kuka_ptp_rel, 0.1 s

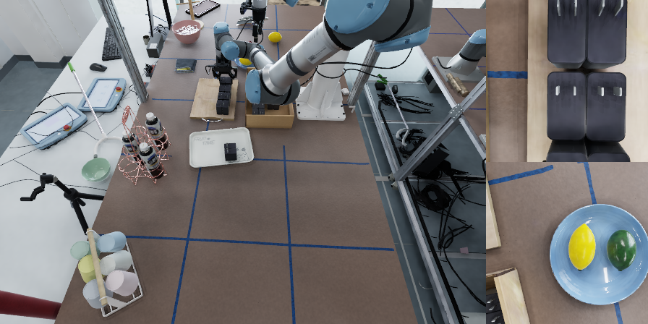R joints 38 -82 132 -102 115 75, 345 -319 202, 1 1 -100, -26 -97 -1, 87. L joints -32 -162 -52 -99 -112 -156, 520 -96 64, -1 0 -100, 100 -2 -1, 65. Camera 373 1117 1008, 2 -57 -82, -100 -4 0

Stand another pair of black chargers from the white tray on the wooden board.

R: GRIP(87.6)
L: PTP_REL {A1 0.01, A2 -0.07, A3 0.08, A4 0.08, A5 0.05, A6 0.03}
L: GRIP(30.2)
